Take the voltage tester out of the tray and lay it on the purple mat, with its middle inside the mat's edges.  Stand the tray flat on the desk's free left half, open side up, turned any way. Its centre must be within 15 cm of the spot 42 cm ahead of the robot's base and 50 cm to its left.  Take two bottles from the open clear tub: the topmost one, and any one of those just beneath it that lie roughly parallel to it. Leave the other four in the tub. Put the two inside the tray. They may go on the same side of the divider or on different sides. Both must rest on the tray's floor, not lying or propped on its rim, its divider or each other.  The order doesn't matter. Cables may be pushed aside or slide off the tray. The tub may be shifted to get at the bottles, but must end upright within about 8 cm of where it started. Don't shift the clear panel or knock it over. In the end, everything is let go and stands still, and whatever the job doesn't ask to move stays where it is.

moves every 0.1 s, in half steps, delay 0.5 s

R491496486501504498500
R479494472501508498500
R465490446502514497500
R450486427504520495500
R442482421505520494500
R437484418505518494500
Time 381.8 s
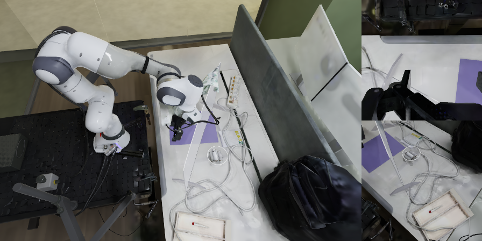C558 R490722364471594484485512598088e398614384

R435486416505516494500
R436490415503514492500
R448494436502510494500
R454498435502510494500
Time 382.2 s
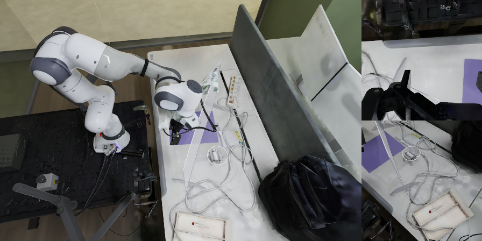C558 R488721357471595487493511599088e397614384

R457502430500510493500
R457506418500510493500
R463506432500506493500
R467510430500506493500
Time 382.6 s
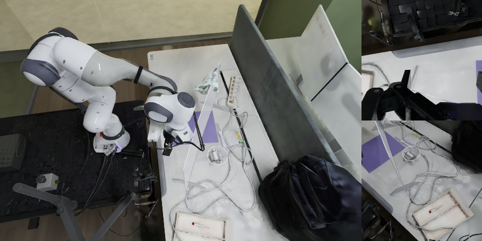C558 R481719344473596492503509600088e392614383

R471514426500506493500
R472518414499508492500
R475518426499506494500
R478522423499504494500
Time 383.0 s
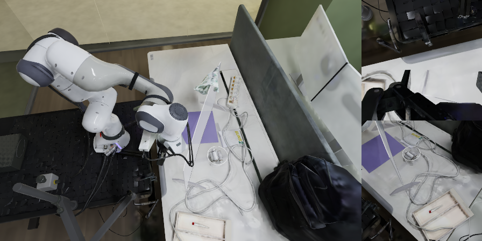C558 R476719334474596495510508599088e389615383

R484524418498504496500
R485526406496504495500
R487520420
R489522414497502498500
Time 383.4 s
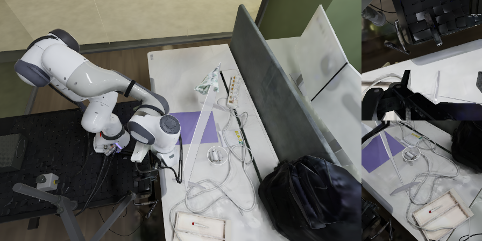C558 R472721323477597497516507599088e389615382

R492524411497502498500
R492528401
R494524418498502499500
R497530418500502497500
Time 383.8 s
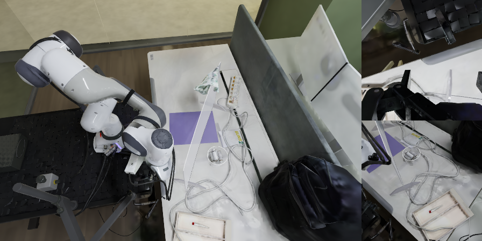C558 R469724313481598498520506598088e392615380

R502534417498502496500
R506538409
R504532425500500497500
R504534421500500497460
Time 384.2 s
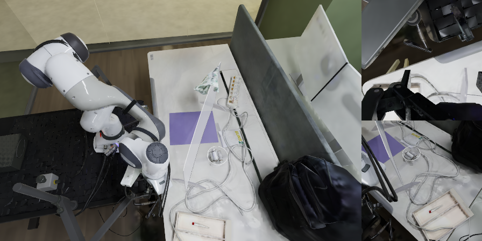C558 R468727301482598496522507597088e397614378

R508538416499500494460
R510542407498500493460
R506536422498498496460
R510540420498498496464
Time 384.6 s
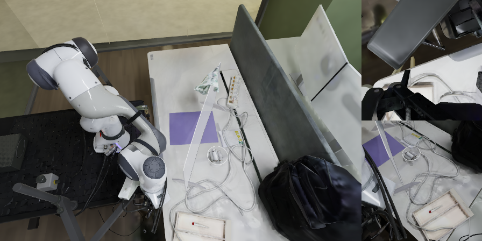C558 R467732290484599495523508597088e406614374

R514542418496498495474
R518546409498498493484
R512538424496498495493
R520544423498498493500
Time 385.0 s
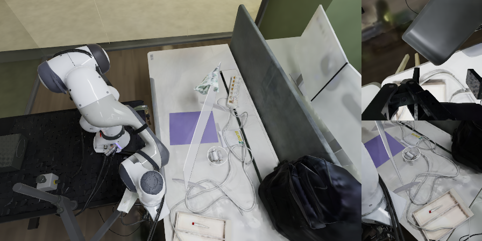C558 R468737280486599495524509597061e416616370

R531548426497498490500
R540552420498496486500
R533544432497496490500
R541548436498496486500
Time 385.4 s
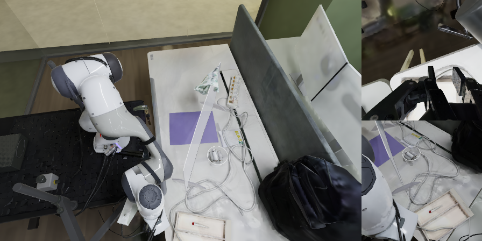C558 R470742270489599493524509597030e426619366

R553552440498496483500
R564556438497496478500
R550546450498496483500
R557548458498496479500
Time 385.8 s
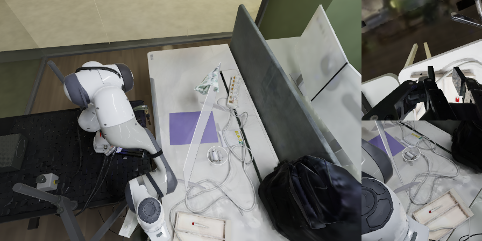C558 R473748260494599492525509596031e435624360

R569548464498494476500
R582550467499494472500
R565540474500494477500
R569538482499494474500
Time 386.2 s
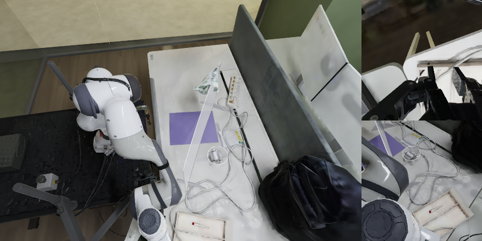C558 R480755253501600491525509597031e441630354

R576538489499494472500
R588540496498492469500
R570532497499494474500
R572530501499494474500
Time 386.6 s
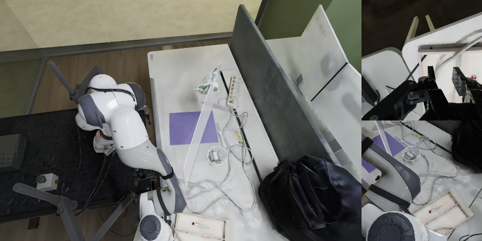C558 R489762249512599490524507597031e444635348

R575530506500492473500
R586530512500492470500
R568524509499494474500
R563524510500494477500
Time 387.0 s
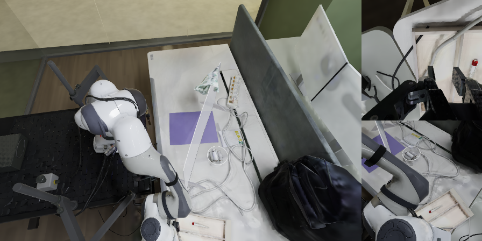C558 R500767248525596491522504597031e445639344

R556520509498494479500
R553516510498494479500
R546514509499496482500
R538512506499496484500
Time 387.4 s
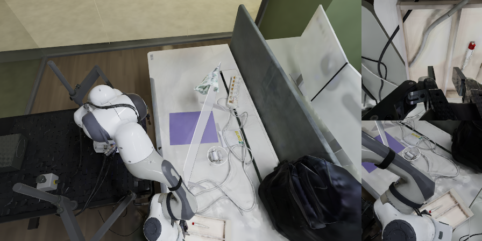C558 R511771251537593493519500598031e445642340

R528510503498498489500
R523508502497498490500
R522508501497498490500
R520508503499498492500
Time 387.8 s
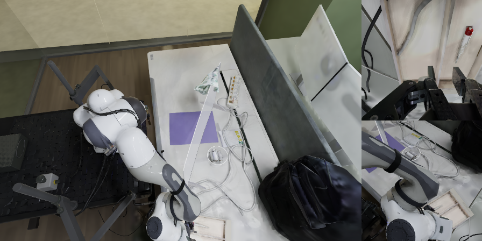C558 R519774254546589494517498599031e445645337

R520508503499498492500
R519508502499498492500
R514508501499498492500
R508506499498500493500
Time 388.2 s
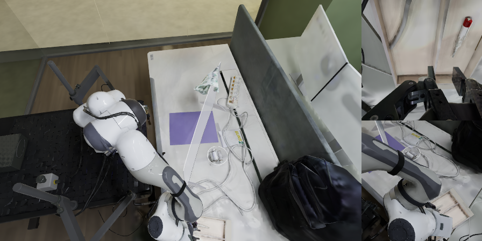C558 R524775255550586495515497599031e445647335

R504504495
R501504496
R501502496
R502502497
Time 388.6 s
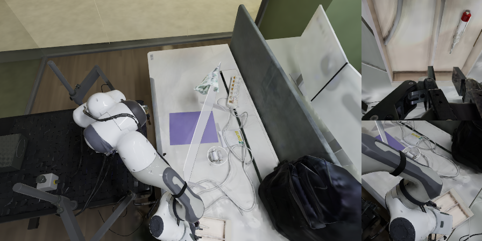C558 R527775256553585496514496599031e445648334

R501504498
R501502498
hold
hold
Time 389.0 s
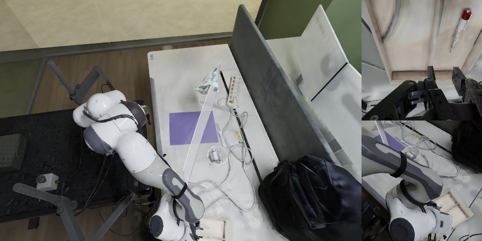C558 R527776256554584495514496599031e445648334

hold
hold
hold
hold
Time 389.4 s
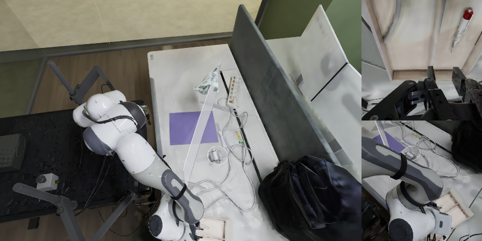C558 R527776256555583495514497599031e445649333

R507514498
R514528495
R520548493
R523560492
R522562491
R519550492
R514540491
R514532491
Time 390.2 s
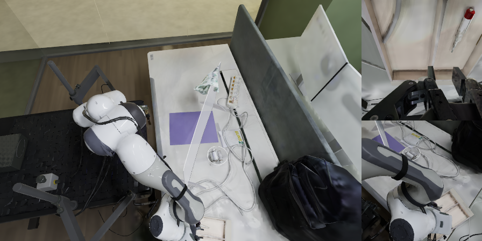C558 R528777256555583495514497599031e445650332

R510526493
R509524494
R508518496
R505518496
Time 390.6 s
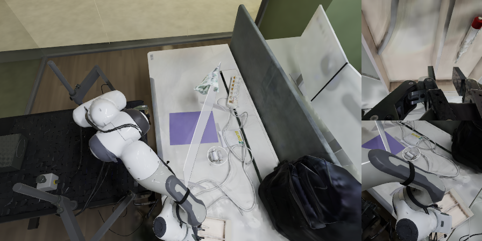C558 R530786256555584495514496599031e448656330

R504518498
R504518498
R503516500
R501510498
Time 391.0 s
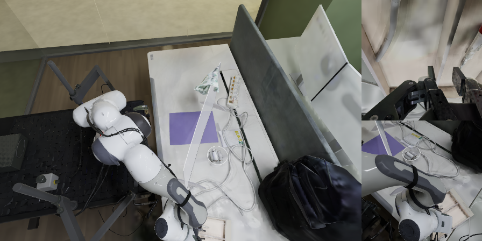C558 R532790255555583495514497599031e449660328

R501504498
hold
hold
hold
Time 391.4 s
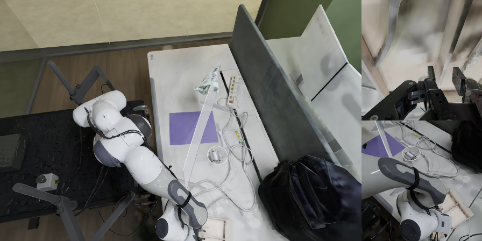C558 R532792255555583495514497599031e449661328

R500502500500498500470
R500502500500498500470
R500502500500498500473
R500500500502500501483
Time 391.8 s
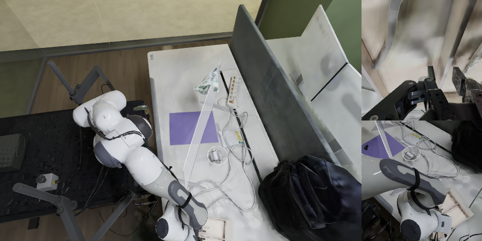C558 R532793255555583495514497599031e450662327

R502500501502500501493
hold
hold
hold
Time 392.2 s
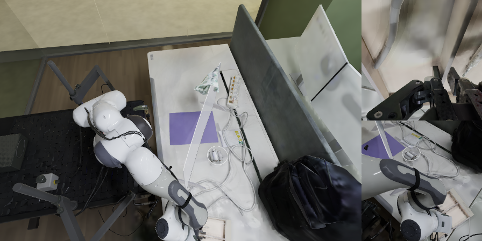C558 R532793254555583495514497599013e450662327

hold
hold
hold
hold
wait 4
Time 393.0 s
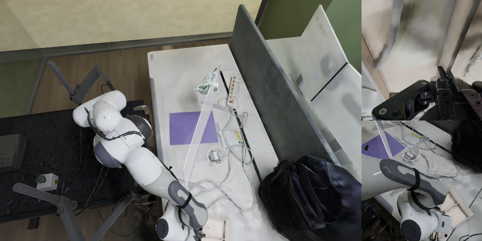C558 R532793254555583495514497599005e450663327

hold
hold
hold
hold
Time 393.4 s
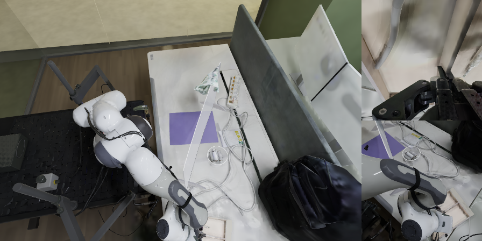C558 R533793254555583495514497599005e450663327

hold
hold
hold
hold
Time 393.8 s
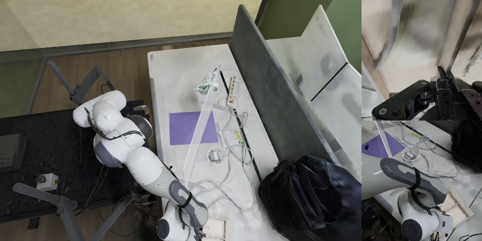C558 R533793254555584495514497599005e450662328

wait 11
R497480500
R497458500
R497414500
R498370503
R500332507
R498360513
R494356518
R483356522
R476346522
R460332527500502500496
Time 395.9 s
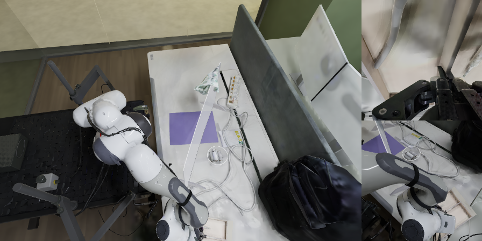C558 R533785253554584495514497599005e449658330

R445326534
R452370534
R441376538501504498496
R433376542500506500496
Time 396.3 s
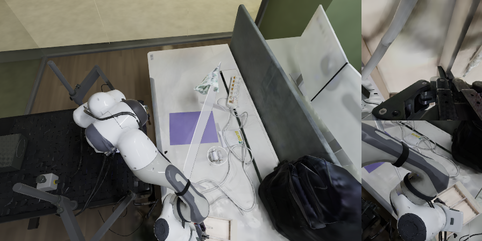C558 R533765253555584495514497599005e445646336

R424366545500506500496
R417350550500506500496
R439382544
R437382548500504497496
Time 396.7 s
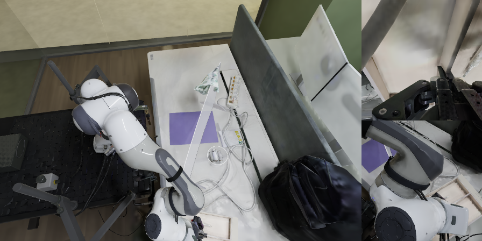C558 R528744254555584494515497599005e438634345

R431380548500504497496
R422370554
R416356559
R415350574
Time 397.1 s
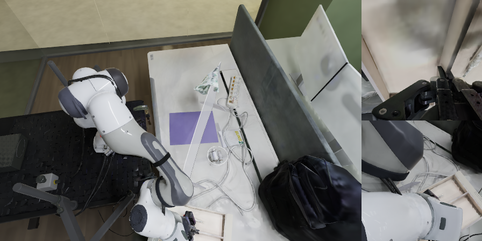C558 R517727257554584493519497598005e430625355

R440388560
R441394568495494496496
R440398580497488498496
R435392594497484498496
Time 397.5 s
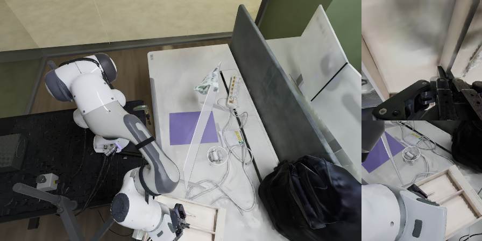C558 R507712262553584492521496598005e419618365

R433384612495476496496
R434384625495472496496
R448404623494470495496
R459424614494468495496
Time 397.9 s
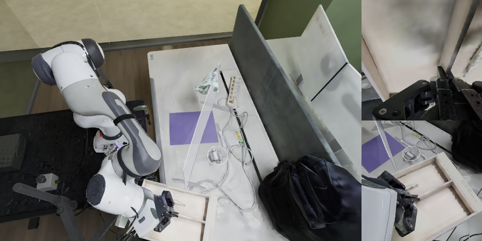C558 R497695270554584493520495598005e407614378

R469440604491468496496
R481458576491472496496
R489462574491472496496
R493464580492468494496
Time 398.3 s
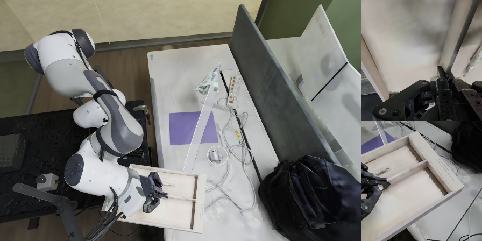C558 R487681285554584500510493599005e397614390

R493464590492464494496
R494464575490468493496
R494468578490468493496
R495472584490466493496
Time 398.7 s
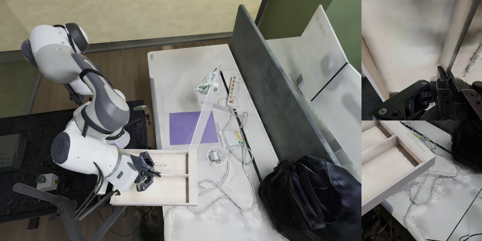C558 R482674300553584507498493600005e388616400

R496476595492462491496
R498478579492468491496
R498482579492466491496
R498488583492464491496
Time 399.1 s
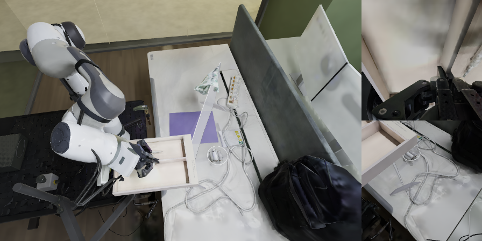C558 R480672312552584515484492598005e383618405

R499492592492462491496
R500490573492468491496
R501492576492468491496
R500496580492466491496
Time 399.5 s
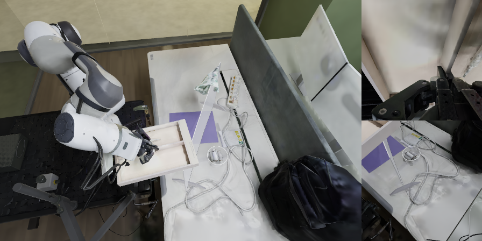C558 R479671324549584522470492595005e377621408

R503500590492462491496
R503498572492468491496
R506502575492468491496
R506504579492466491496
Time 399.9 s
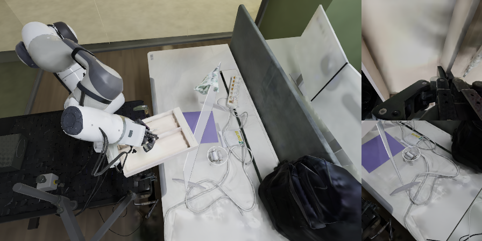C558 R478673336545584530457492590005e372624410

R506510589492462491496
R508504573491468488496
R508506576491468488496
R510508580494466488496
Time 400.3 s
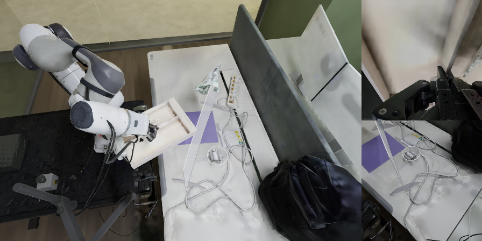C558 R477675348541584537444491582005e367626411

R510512590494464488496
R512508577494470488496
R514510581497468488496
R516510585498468486496
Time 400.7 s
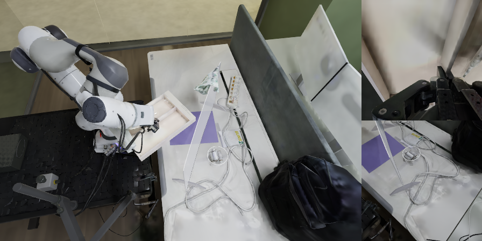C558 R476679359535584542432491573005e363628410

R518514593499464484496
R518508579498470486496
R520510580498470486496
R522514581499468484496
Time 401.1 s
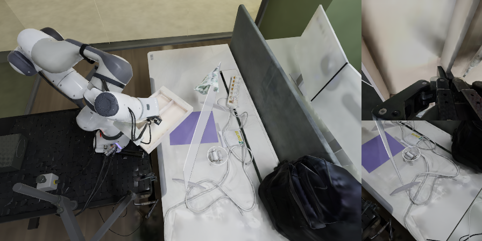C558 R475684370528585546422492563005e359630409

R524520588499466484496
R526514575499472484496
R528518576499472484496
R528520579500470483496
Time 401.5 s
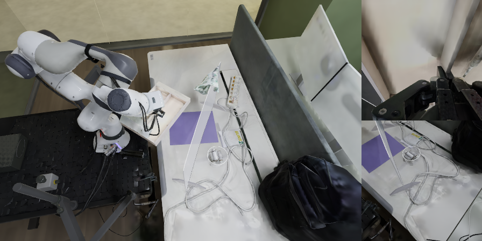C558 R474689381520585550414491550005e357631407

R531524586502468484496
R530518573501472486496
R532522574501472486496
R534524578502470487496
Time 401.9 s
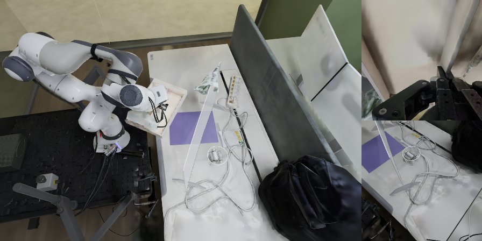C558 R474695393512584552408490537005e355631403

R535530586502468487496
R532524574502472487496
R532526577502472487496
R533528580505470486496
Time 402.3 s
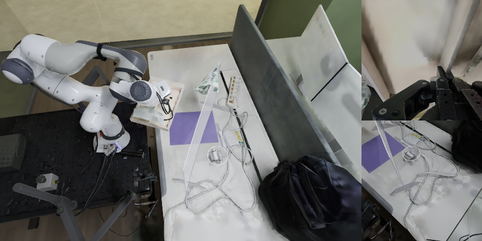C558 R474700403506584554403491524005e355631399

R534532588505468486496
R532526577504472488496
R533528580504472488496
R535530584506470489496
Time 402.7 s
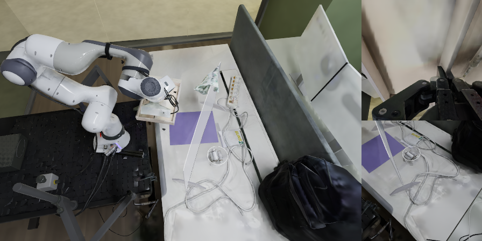C558 R474706413498584554401492510005e359628395

R538532593506468489496e583462502
R536524582506472489496e578468506
R538524586506472489496
R540526590507470490496
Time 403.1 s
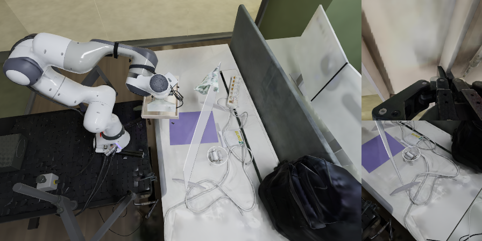C558 R474713423492584553400492497005e364624392

R540530600507468490496
R540524590509472492496
R540528593509472492496
R541530596509470492496
